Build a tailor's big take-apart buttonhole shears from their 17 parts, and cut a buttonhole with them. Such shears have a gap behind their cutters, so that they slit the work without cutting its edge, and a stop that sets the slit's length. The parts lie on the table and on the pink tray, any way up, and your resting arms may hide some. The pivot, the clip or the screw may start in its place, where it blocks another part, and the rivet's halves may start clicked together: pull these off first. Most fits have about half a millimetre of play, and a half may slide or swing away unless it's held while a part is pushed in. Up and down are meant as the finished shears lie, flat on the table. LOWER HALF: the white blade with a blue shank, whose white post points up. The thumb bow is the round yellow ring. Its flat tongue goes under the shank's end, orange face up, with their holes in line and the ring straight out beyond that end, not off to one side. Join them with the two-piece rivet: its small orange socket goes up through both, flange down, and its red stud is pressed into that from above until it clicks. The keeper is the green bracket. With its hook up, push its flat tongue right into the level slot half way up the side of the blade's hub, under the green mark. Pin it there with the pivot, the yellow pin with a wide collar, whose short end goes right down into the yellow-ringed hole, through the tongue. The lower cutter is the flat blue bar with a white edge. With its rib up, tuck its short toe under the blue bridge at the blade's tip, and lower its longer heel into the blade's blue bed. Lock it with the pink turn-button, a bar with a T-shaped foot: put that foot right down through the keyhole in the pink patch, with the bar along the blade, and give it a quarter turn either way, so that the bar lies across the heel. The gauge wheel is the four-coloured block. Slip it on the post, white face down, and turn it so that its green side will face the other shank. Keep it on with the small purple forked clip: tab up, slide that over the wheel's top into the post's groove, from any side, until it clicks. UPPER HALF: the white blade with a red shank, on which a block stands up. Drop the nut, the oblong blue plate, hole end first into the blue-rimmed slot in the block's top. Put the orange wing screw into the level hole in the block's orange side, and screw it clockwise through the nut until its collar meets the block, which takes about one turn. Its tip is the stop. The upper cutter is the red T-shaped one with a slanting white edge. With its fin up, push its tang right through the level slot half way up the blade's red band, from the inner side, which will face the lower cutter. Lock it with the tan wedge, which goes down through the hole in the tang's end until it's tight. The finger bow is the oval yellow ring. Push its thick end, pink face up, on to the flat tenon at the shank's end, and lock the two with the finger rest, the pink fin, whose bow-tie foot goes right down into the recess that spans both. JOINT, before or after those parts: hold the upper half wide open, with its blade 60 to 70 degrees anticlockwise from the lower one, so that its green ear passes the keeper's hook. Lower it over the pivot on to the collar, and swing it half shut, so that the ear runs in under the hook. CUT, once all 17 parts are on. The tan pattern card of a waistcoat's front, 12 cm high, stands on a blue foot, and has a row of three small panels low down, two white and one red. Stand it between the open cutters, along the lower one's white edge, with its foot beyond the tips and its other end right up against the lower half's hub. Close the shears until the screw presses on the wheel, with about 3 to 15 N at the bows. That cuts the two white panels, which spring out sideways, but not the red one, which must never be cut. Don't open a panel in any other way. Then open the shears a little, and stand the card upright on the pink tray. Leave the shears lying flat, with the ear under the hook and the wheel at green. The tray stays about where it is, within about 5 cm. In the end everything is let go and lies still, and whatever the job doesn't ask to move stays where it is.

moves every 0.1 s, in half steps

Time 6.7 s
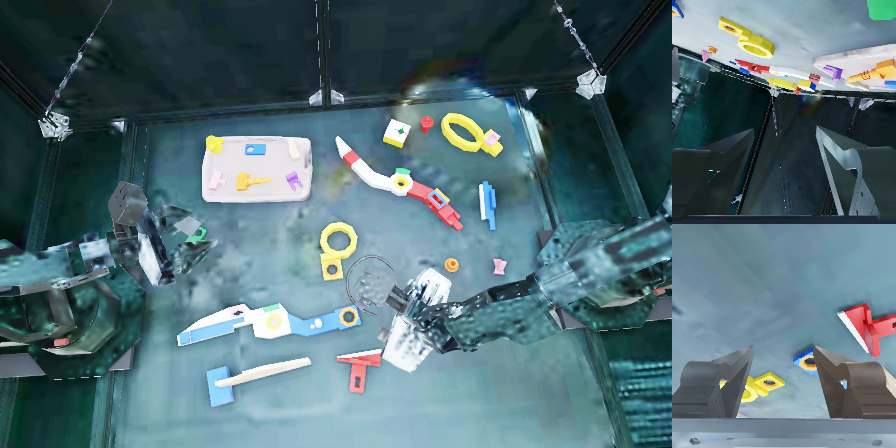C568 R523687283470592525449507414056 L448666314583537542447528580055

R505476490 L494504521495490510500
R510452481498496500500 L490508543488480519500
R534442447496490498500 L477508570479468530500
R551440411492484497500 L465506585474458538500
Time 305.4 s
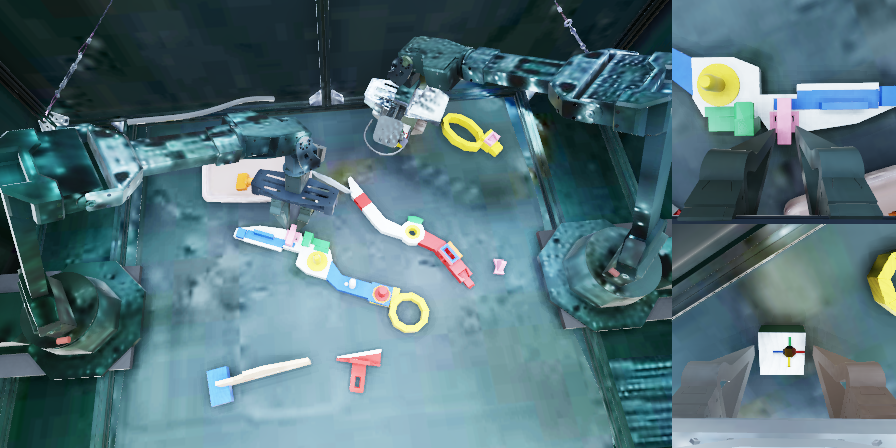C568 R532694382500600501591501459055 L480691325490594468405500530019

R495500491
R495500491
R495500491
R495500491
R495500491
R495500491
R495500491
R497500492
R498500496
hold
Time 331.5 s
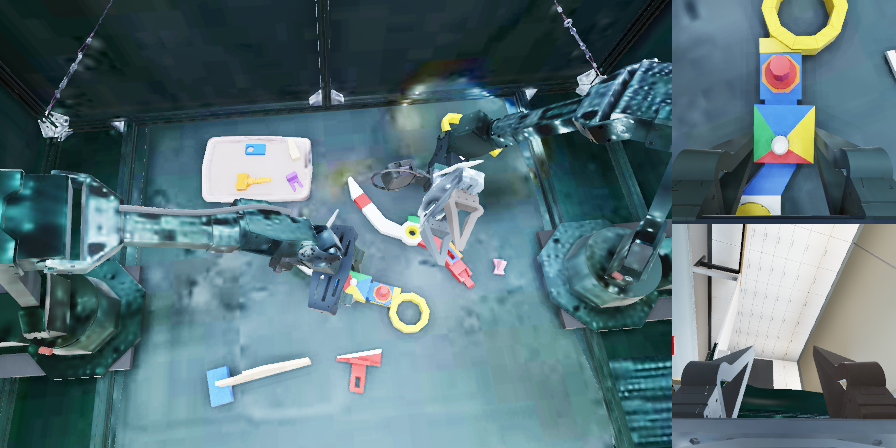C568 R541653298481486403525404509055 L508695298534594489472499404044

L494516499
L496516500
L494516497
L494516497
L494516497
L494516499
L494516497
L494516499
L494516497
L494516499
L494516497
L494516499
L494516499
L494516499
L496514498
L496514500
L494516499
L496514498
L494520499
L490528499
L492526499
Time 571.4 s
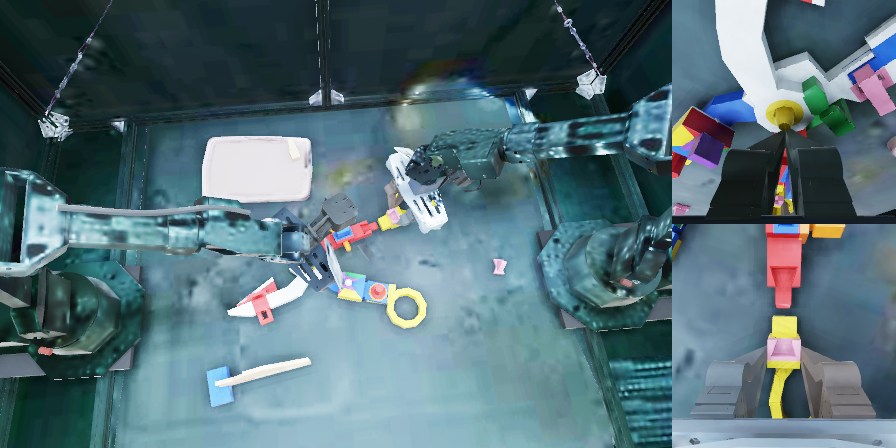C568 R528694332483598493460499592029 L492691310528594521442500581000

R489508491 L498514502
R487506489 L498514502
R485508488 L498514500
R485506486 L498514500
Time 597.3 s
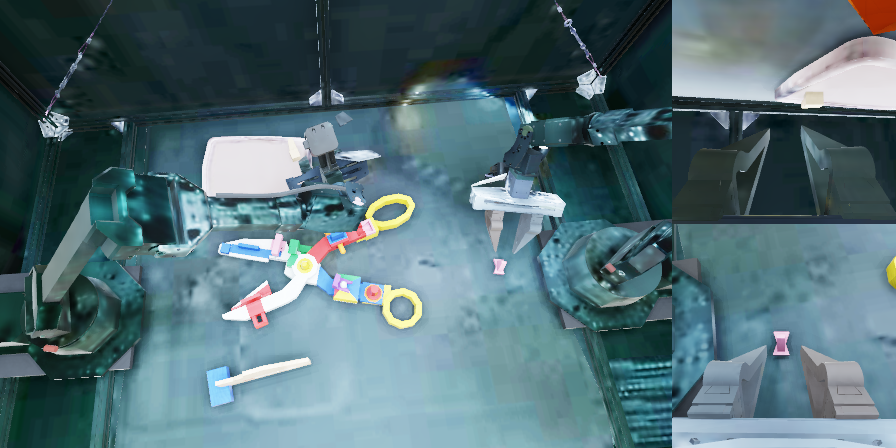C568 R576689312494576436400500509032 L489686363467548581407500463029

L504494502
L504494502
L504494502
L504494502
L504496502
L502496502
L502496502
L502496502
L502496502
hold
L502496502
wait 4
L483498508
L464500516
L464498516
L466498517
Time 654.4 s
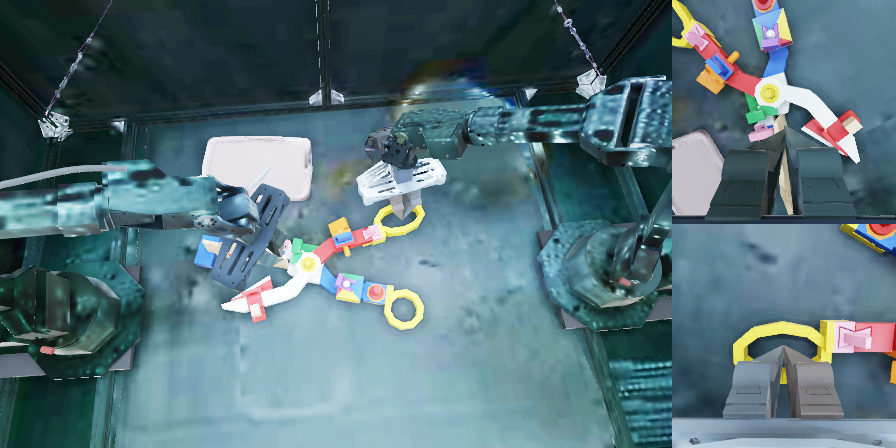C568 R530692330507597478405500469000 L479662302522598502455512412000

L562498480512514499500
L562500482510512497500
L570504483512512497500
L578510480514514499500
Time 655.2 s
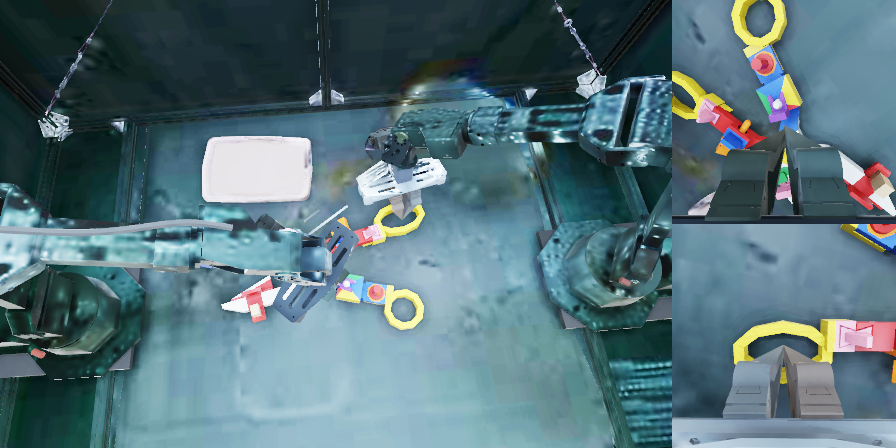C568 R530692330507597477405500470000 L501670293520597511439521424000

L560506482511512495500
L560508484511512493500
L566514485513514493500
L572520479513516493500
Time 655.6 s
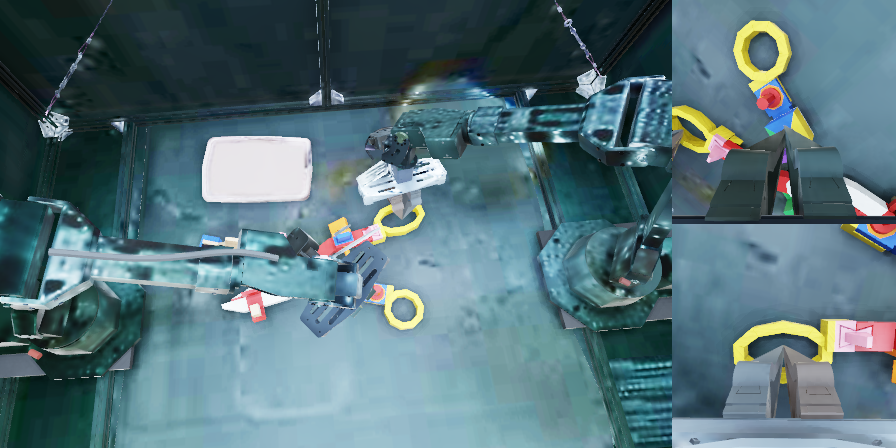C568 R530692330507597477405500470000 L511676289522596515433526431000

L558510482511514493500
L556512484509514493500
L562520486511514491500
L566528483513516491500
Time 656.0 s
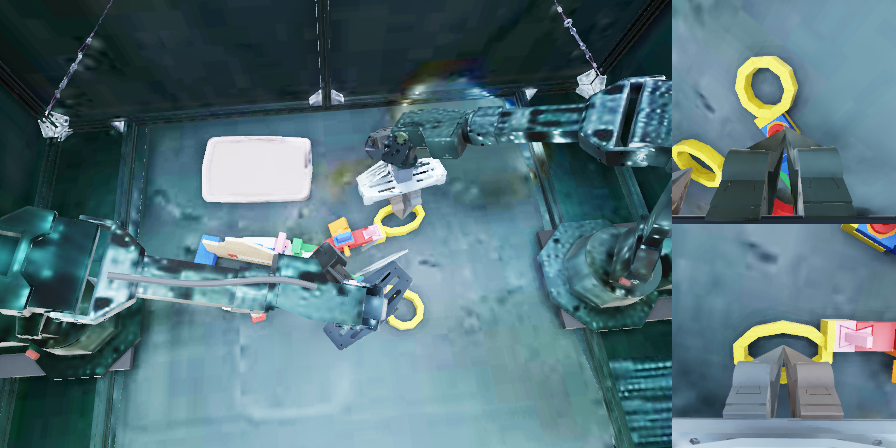C568 R530692330507597477405500470000 L519682286524596518428530437000

L552516485509514491500
L541512490507510493500
L537514494507508493500
L532514497507506493500
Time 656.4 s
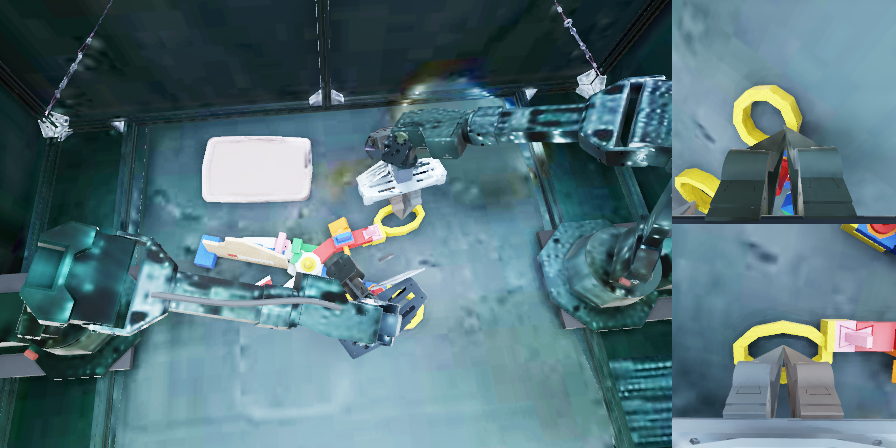C568 R530692330507597477405500470000 L526691283526594520424533444000

L526502497505506492500
L520498498503504492500
L514496503501500492500
L512494505501500494500
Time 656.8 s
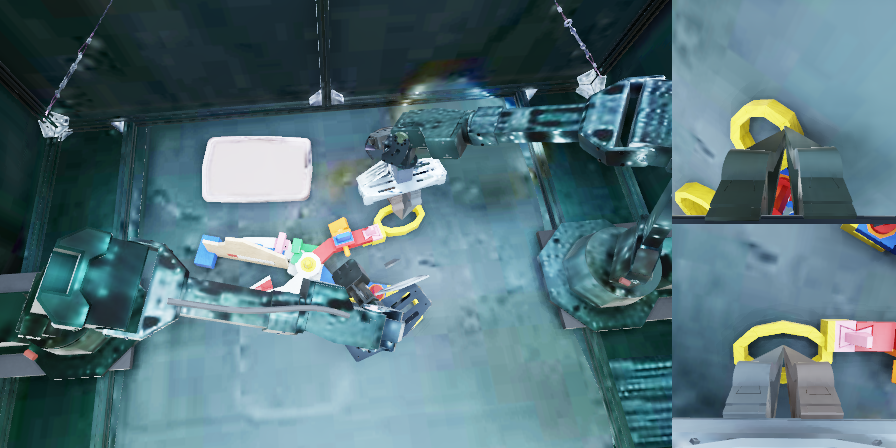C568 R530692330507597477405500470000 L528694282528594520423535446000

L508498505
L504498504
L502504504
L500508502
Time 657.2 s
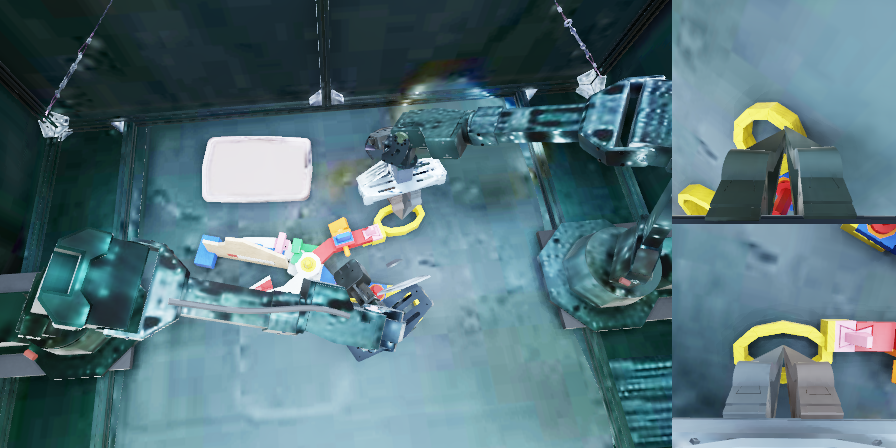C568 R530692330507597477405500470000 L529694282530593520424536446000

L496516504
L496514504
L494514503
L492512503
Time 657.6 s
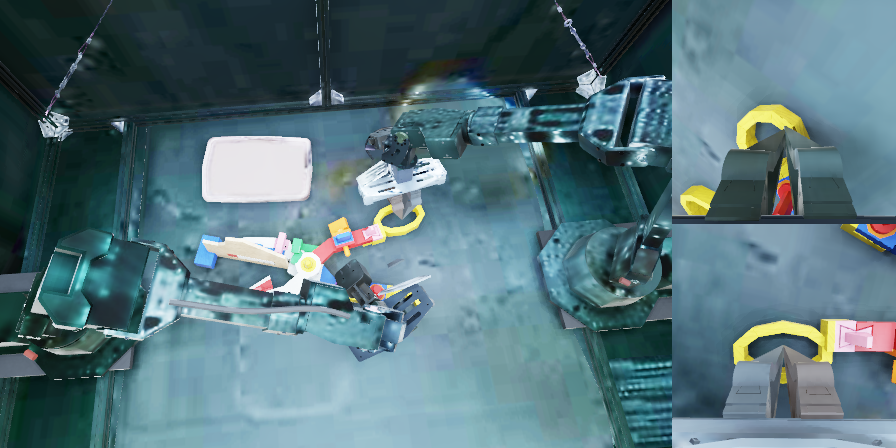C568 R530692330507597477405500470000 L529694282531593521424538447000

L492512503
L492510503
L492512503
L492510503
L492512503
L492512503
L492512503
L492512503
L492512503
L492512503
L492512503
L492510503
L492512503
R500510498 L492512503
R500524498 L492512503
R502534498 L492512503
R502536498 L492512503
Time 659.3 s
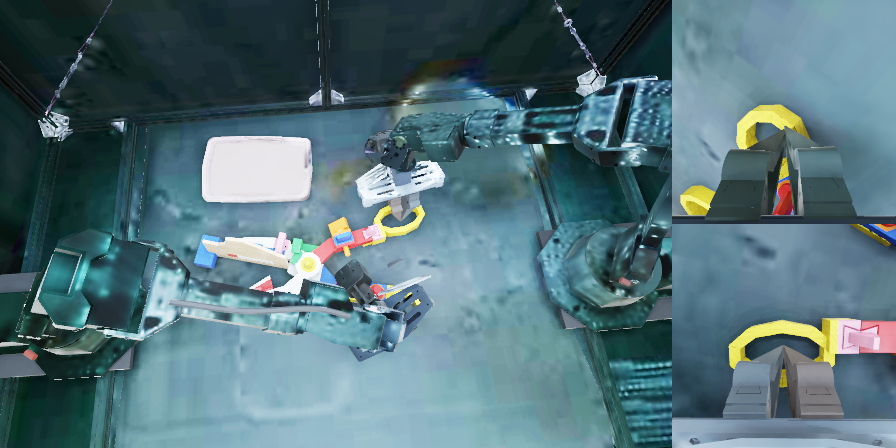C568 R530695331507597478405500470000 L529694282531593521424538447000

R510524483500510498500 L492512503
R518510466500518500500 L492512503
R521502452498526500500 L492512503
R518492444500530502500 L492512503
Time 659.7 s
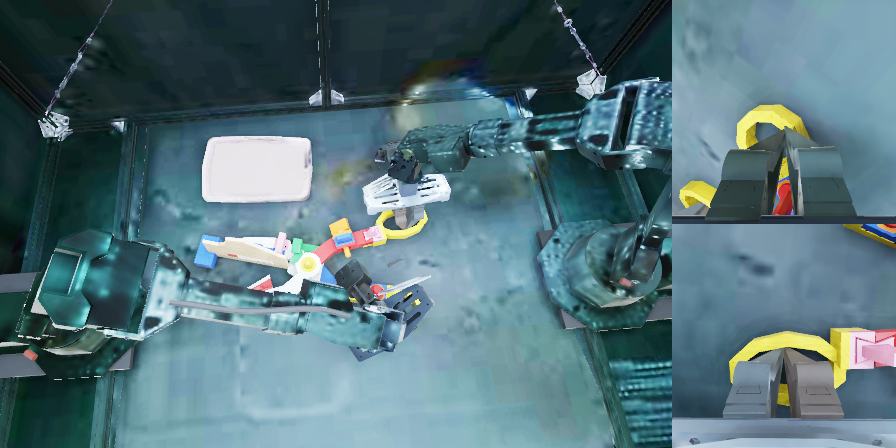C568 R533699326505597477402501482000 L529694282531593521424538447000

R516492439500530502500 L492512503
R514492437500530504500 L492512503
R513494437498530502500 L492512503
R510494439498530502500 L492512503
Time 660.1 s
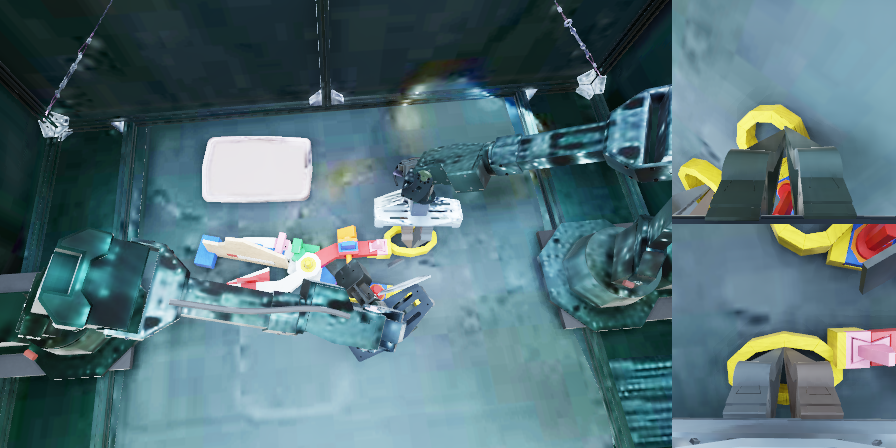C568 R535698317501597476400501500000 L529694282531593521424538447000

R506494458500518502500 L492512503
R506494460500516502500 L492512503
R504496464500518502500 L492512503
R504496462500516502500 L492510503
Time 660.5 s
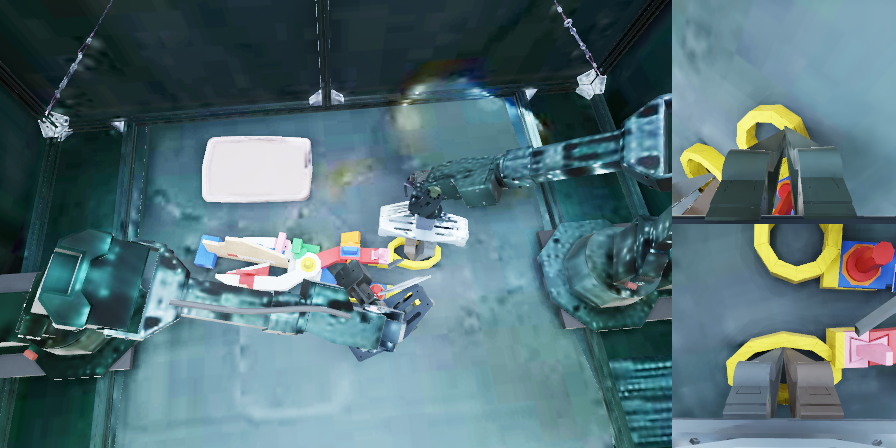C568 R536698310497597477401500514000 L529694282532593521424538447000

R505496468500512500500 L492510503
R505496472500510500500 L492512503
R502496476500508500500 L492512503
R502496476498508500500 L492512503
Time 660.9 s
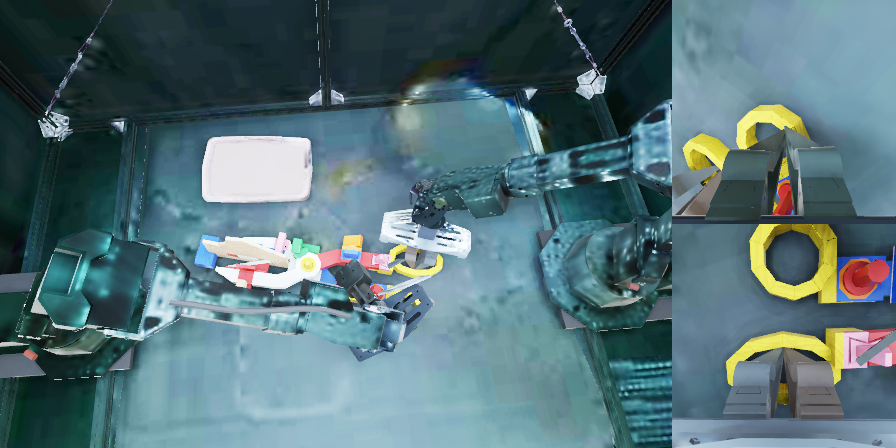C568 R536698307496597477402500520000 L529694282532593521424538447000

R502496476498508502500 L492512503
R502498476500508502500 L492510503
R502498480500506500500 L492510503
R504498484 L492510503
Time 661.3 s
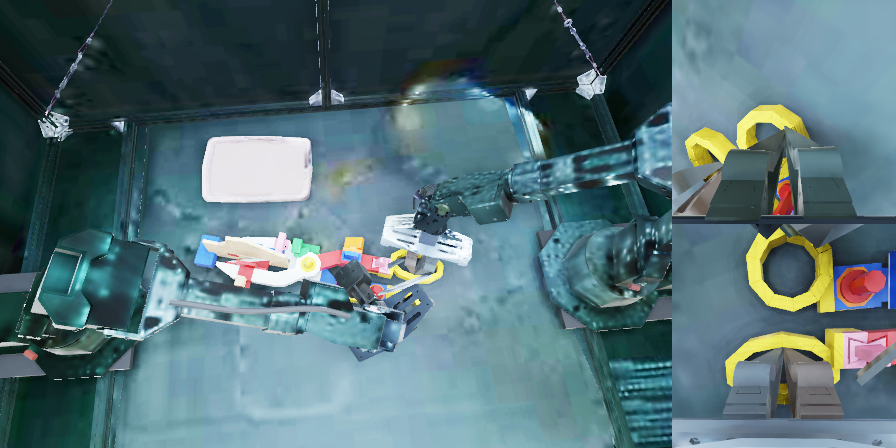C568 R536698304494597477403500526000 L529694282532593521424538447000

R505498490 L492512503
R505498490 L492512503
R503496490 L490514503
R503496490 L492510503
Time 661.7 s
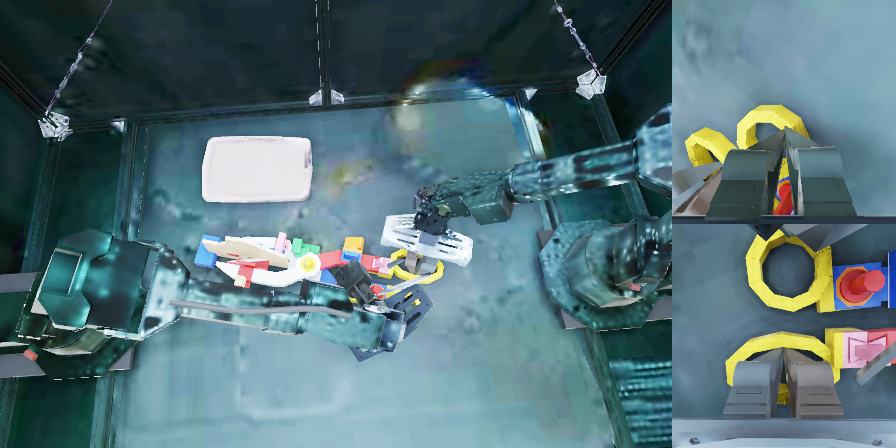C568 R536698304494597478404500526000 L529694282532593521424538447000

R503498490 L492510503
R503498490 L492512503
R503498490 L492512503
R501498490 L490512503
R501498490 L492512503
R503498492 L490512503
R503498492 L492512503
R503498492 L490512503
R503498492 L492512503
R503498492 L492512503
R503498492 L492512503
R503500492 L490510503
R500500496 L490510503
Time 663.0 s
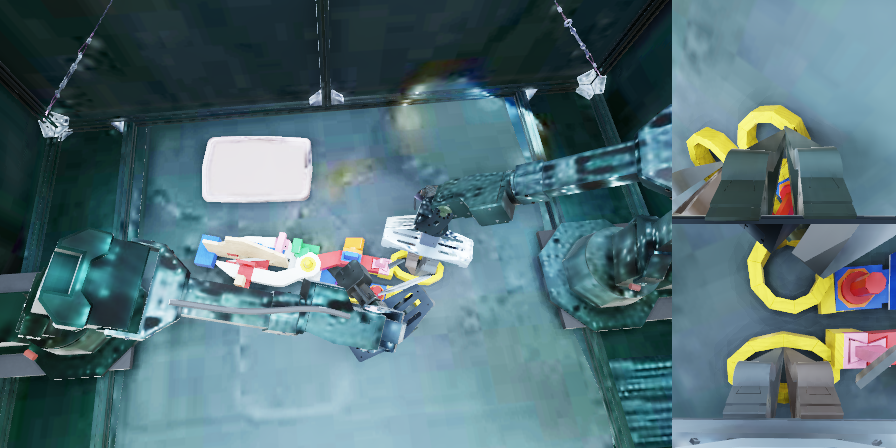C568 R536698303494597478403500526000 L530694282532592520424538447000

L490512503
L490514503
L490512503
L490512503
L490512503
L490512503
L490512503
R502500496 L490512503
L490512503
L490512503
L490512503
R500482502 L496490504500498502500
R497462506 L504466504500500500500
R496446504502498502500 L496456478
R491434507502496504500 L495446453
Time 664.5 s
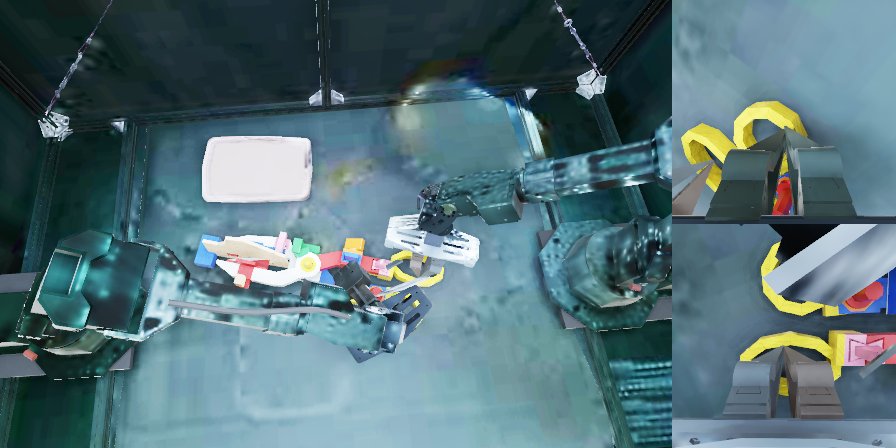C568 R537692302496597477403501524000 L528694280528594520423535446000

R485442505511462509500 L495440409501500494500
R483452504519428514500 L495436377499502492500
R480470498522402516500 L492434362499502490500
R478482498523394514500 L488438364501502490500
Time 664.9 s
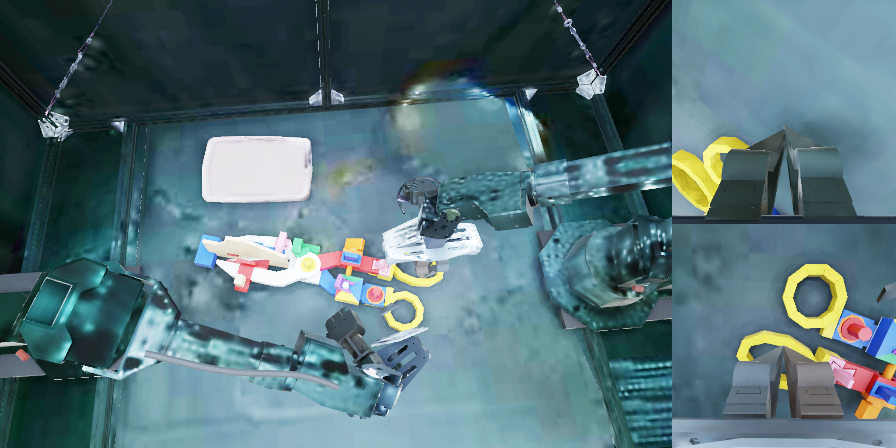C568 R537685299499599483403495477000 L524692259527594520423534446000

R478496498523390512500 L478440403501500490500
R478508498523390510500 L468444440499500490500
R478524498521392508540 L475442493499498490500
R480534498521396508540 L483440530499496490500
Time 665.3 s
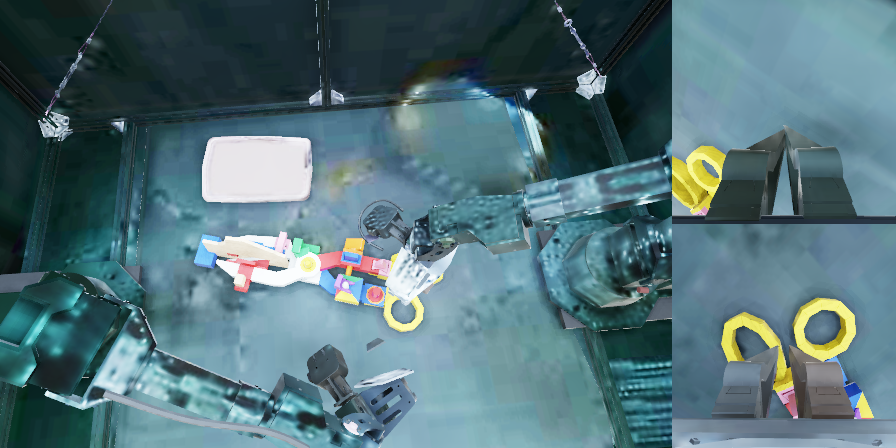C568 R536687296502600494443496418020 L518689248528594520422535448000

R480538502517418506540 L495448530499496492500
R481540504514442505526 L506456525499496492500
R485528511508470503513 L508462517499498492500
R491518513504490500500 L507462513499498492500
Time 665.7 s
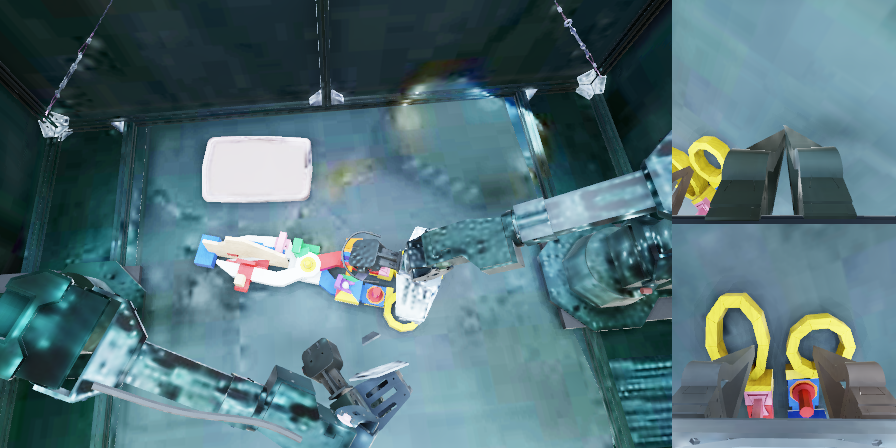C568 R534691295500600500474500404055 L517687250528594521423535447000

R494512516 L509462511499498492500
R494508516 L509462511499498492500
R492506515 L509462513499498492500
R492506515 L509462511499498492500
R492506515 L509460511499498492500
R492506515 L509460511499498492500
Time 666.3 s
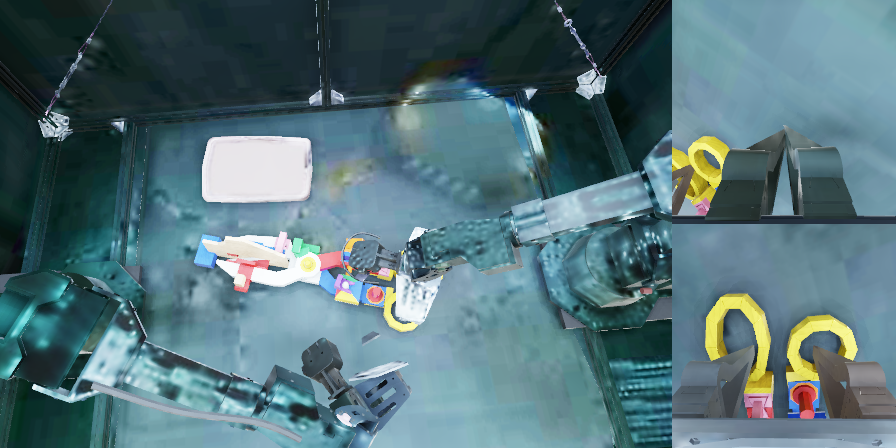C568 R534692295500600501474501403055 L517687250528594520422535447000

R492506515 L509460511499498492500
R493504513 L509460511499498492500
R493502513 L509462511499498492500
R493502513 L509460511499498492500
R493502513 L509462511499498492500
R493502513 L509462511499498492500
R493502513 L509462511499498492500
R493502513 L509462511499498492500
R493502513 L509462511499498492500
R493502513 L509462513499498492500
R493502513 L509460511499498492500
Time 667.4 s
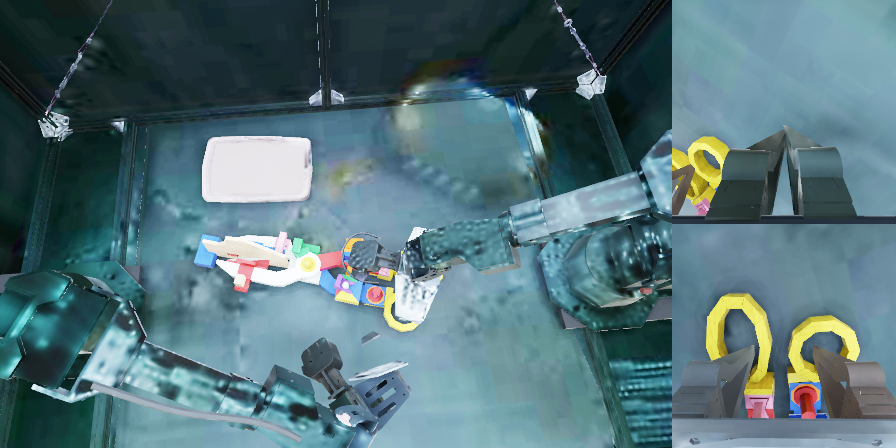C568 R534693296501600501475501403055 L517687250528594520422535447000

R493502509 L509460511499498492500
R493500505 L509460511499498492500
R494498503 L509462511499498492500
R494498503 L509460511499498492500
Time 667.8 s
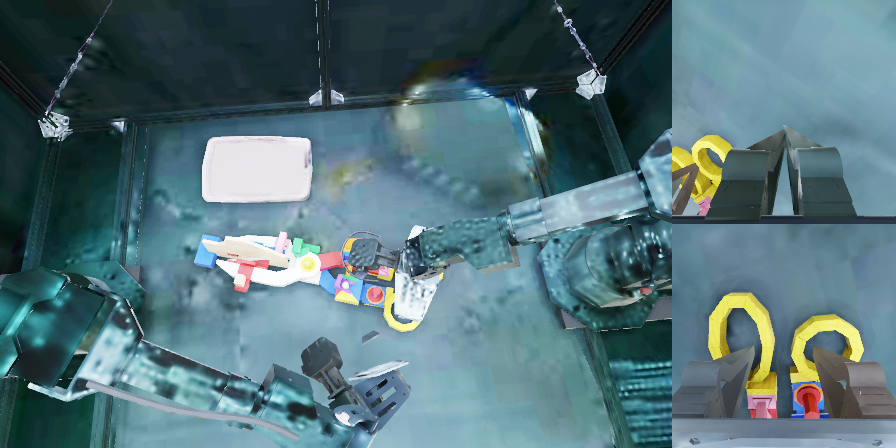C568 R534693296501600501474501403055 L517686250529593520423535447000

R494498503 L509472511501498494500
R494498503 L507476511
R494498503 L505478509
R496500504 L505478509
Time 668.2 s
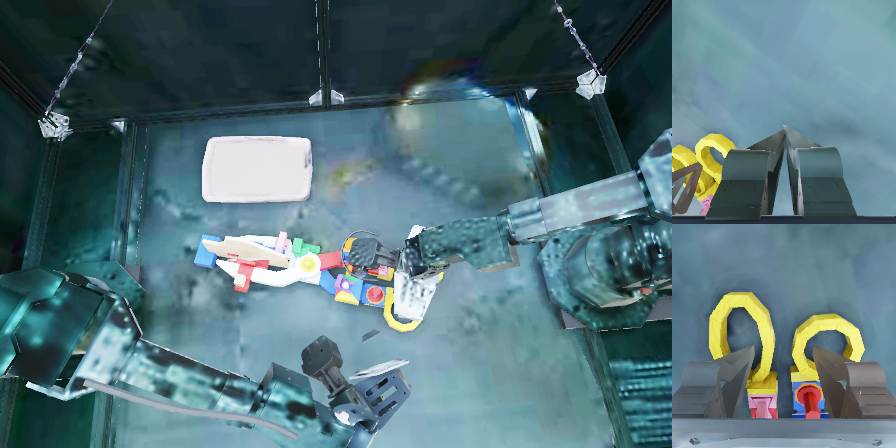C568 R534693296501600501474501403055 L517685251530593520423536447000

R496500502 L507476509
L507476509
L505478509
L505478509
L507476507
L507476507
L505480509
L505480509
L505480509
L507476507
L507478509
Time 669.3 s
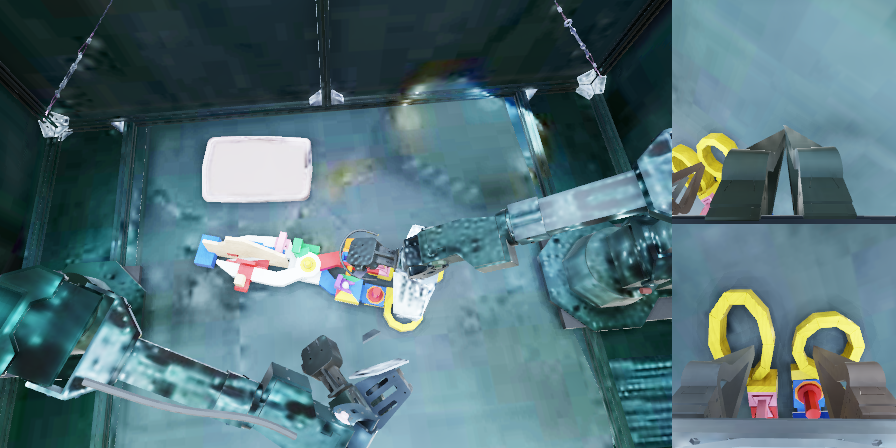C568 R533693296500600501474501403055 L517685251530593520423536447000

L505482507
L506482505
L504484504
L504484504
R500504498 L506484505
R500512496 L506484505
R500510496 L504484504
R500506498 L504484504
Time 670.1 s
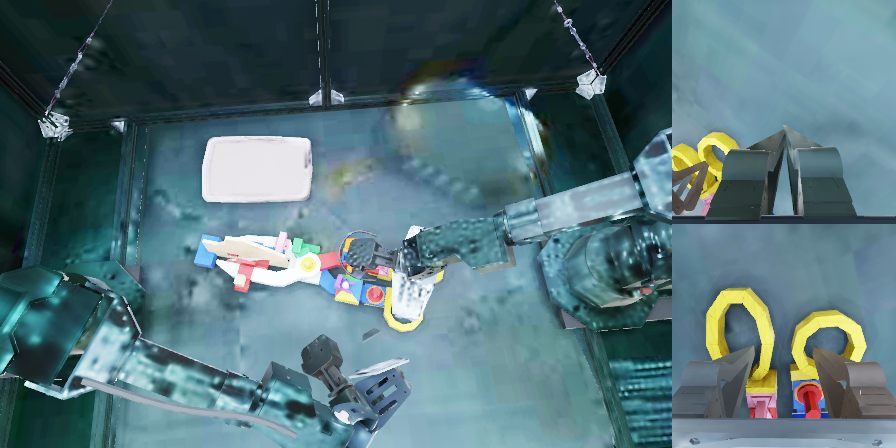C568 R533694296500600501474501403055 L517685251530593520423537447000

R504504498 L506484505
R504504498 L504484504
R504504498 L504484504
R504504498 L506484505
R504504498 L504484504
R504504498 L504484504
R504504498 L504484504
R504502498 L504484504
R504502498 L504484504
R504502498 L504488504
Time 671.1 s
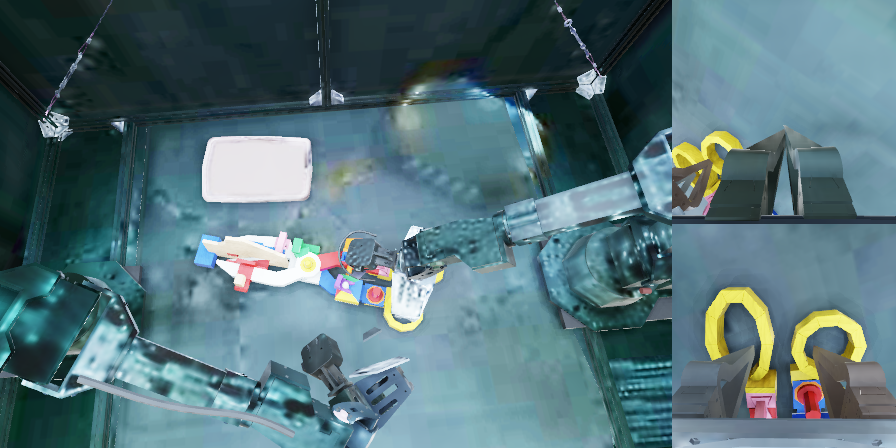C568 R533694296500600501474501403055 L517683251531593520424537447000

R504502498 L502494502
R504502498 L502496502
R504502498 L502496500
R504502498
R506504499
R508504499498502500500
R506504499
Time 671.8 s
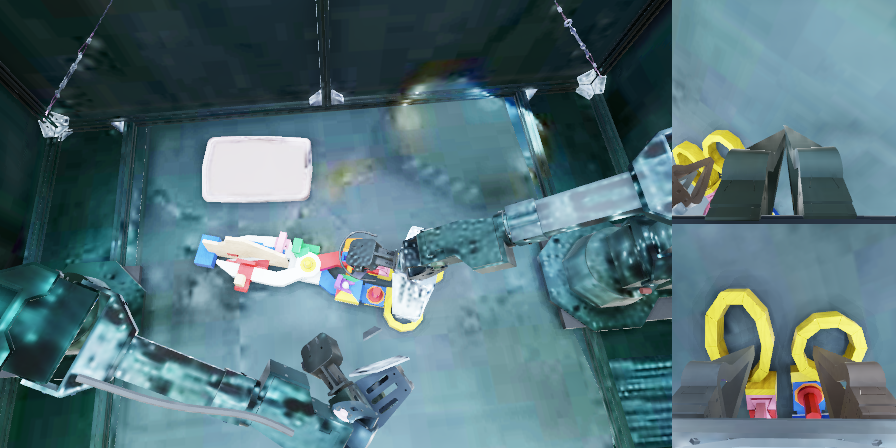C568 R533694296500600501474501403055 L518683252531593521424537447000

R504500498
R502498500
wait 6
R500506500
R500512500
R500516500
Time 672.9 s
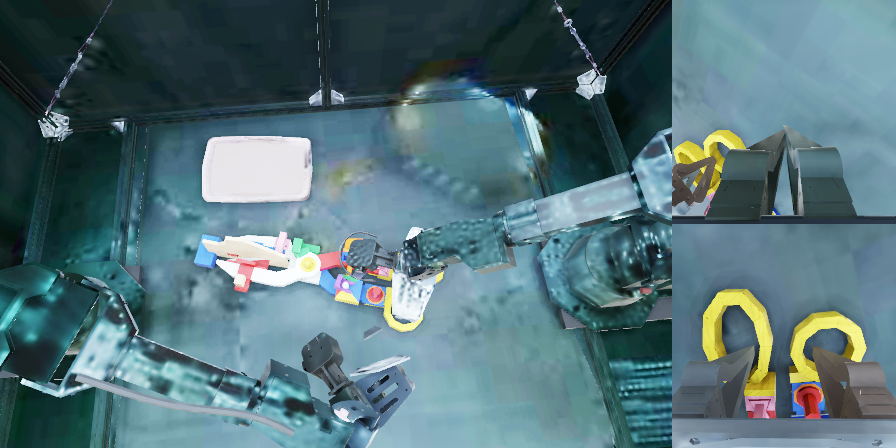C568 R533695296499600501474500404055 L518683252532593520424538447000

R502520500
R502522500
R502522500
R502516500
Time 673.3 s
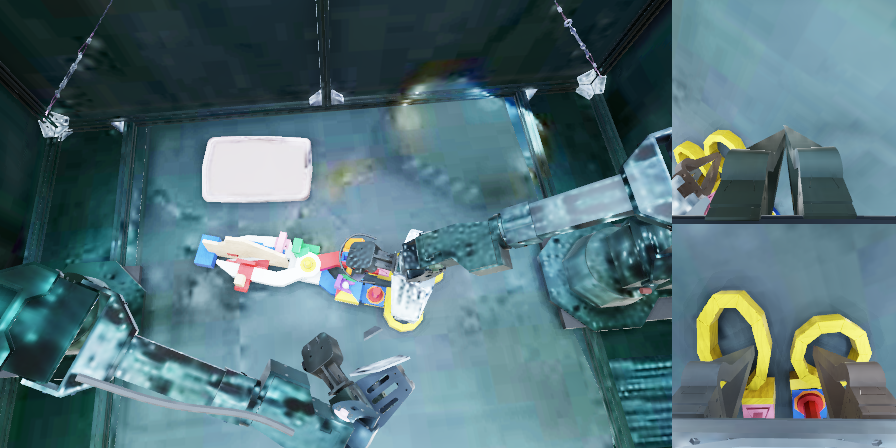C568 R533698296499600501474500404055 L518683252532593521424538447000

R502510500
R504506500
R504506500
R502504500
R502504500
R502504500
R502504500
R502504500
R502504500
R502504500
hold
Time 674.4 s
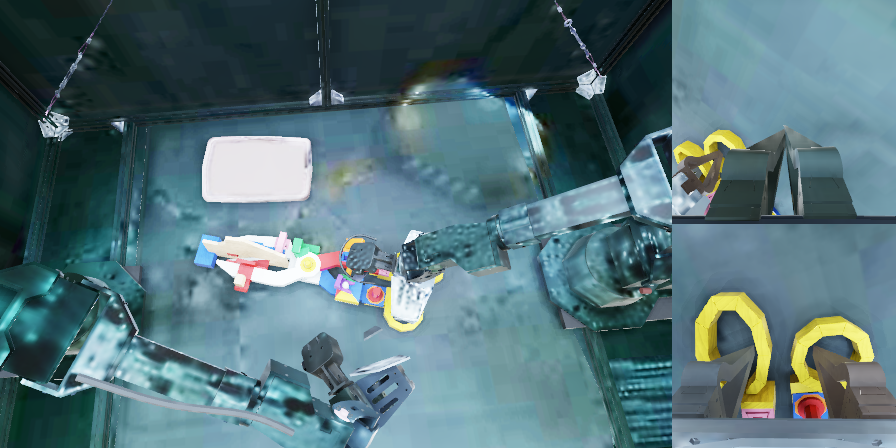C568 R533698296500600501474501404055 L518683252532593521424538447000

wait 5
R500500500502500500495
R500500500502500500495
R500500500500500500494
R500500500500498500494
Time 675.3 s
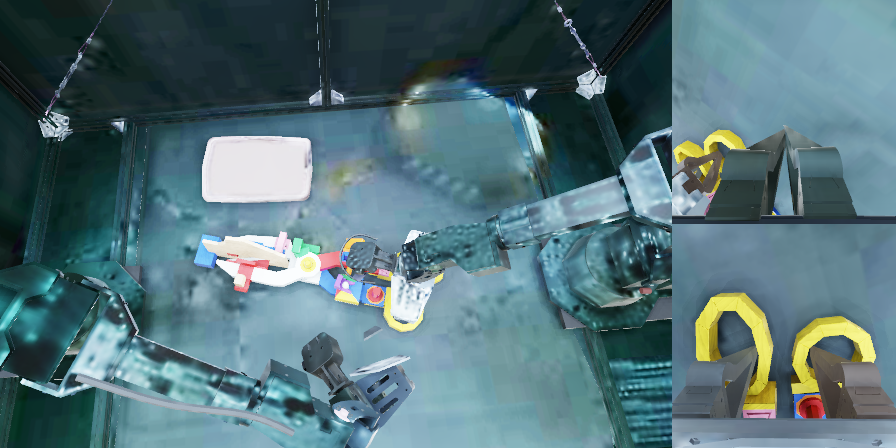C568 R533699296500600501473501404049 L518683252532593521424538447000

R500500500500498500494
R500500500500498500494
R500500500500498500494
R500500500500500500494
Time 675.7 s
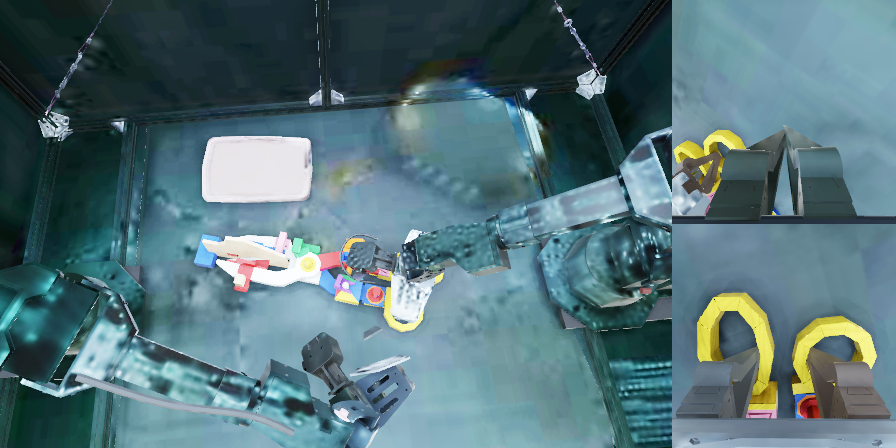C568 R533699296500600501473501404042 L518683252532593521424538447000

R500500498500498500494
R500500498500498500495
R500500498500498500495
R500500498500498500507
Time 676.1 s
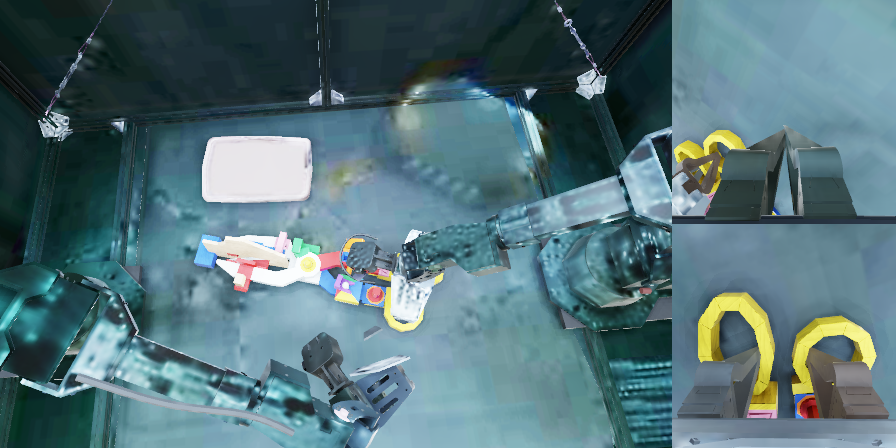C568 R533699296500600501473501404041 L518683252532593521424538447000

hold
hold
hold
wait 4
R500500500500500500516
